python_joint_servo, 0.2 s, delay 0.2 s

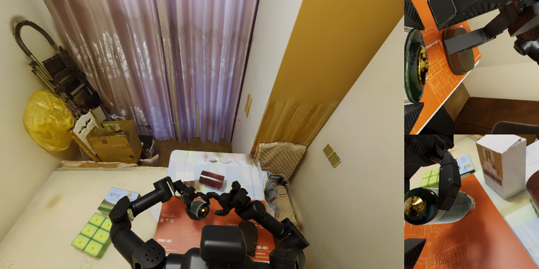R joints -31 -37 39 -134 -157 -7 -76, 334 41 211, 7 69 -72, -43 -63 -65, 108. L joints -67 59 -82 -105 40 -5 -69, 306 51 173, -41 -75 -53, -84 53 -9, 102. Camera -58 56 1237, 70 4 -72, 6 -100 0
right.servo_j([-0.541, -0.652, 0.673, -2.336, -2.733, -0.118, -1.333])
right.gripper.move(0.108)
left.servo_j([-1.162, 1.024, -1.426, -1.831, 0.702, -0.085, -1.208])
left.gripper.move(0.102)

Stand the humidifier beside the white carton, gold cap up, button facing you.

right.servo_j([-0.620, -0.689, 0.771, -2.360, -2.716, -0.117, -1.313])
left.gripper.move(0.061)
